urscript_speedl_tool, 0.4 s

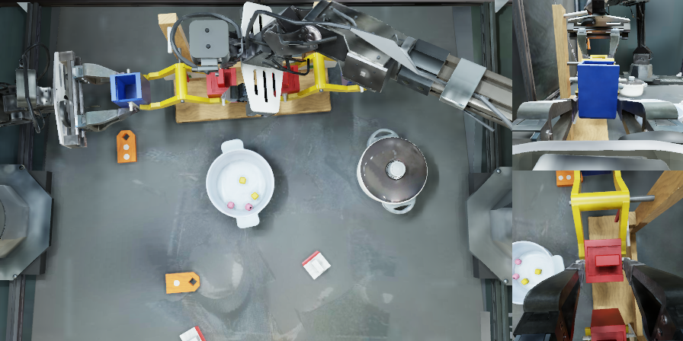R -54 692 219, -57 82 -3, -6 0 100, 40. L -211 723 206, 99 -5 9, 9 1 -100, 40. Camera 857, -1 99 12, 100 1 0

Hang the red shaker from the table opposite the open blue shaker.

speedl(in_tool([0.000, 0.000, 0.000, 0.00, 0.00, 0.00]), a=5) # right
rq_move(255) # right
speedl(in_tool([-0.020, -0.001, 0.010, 0.01, -0.01, -0.04]), a=5) # left
rq_move(255) # left
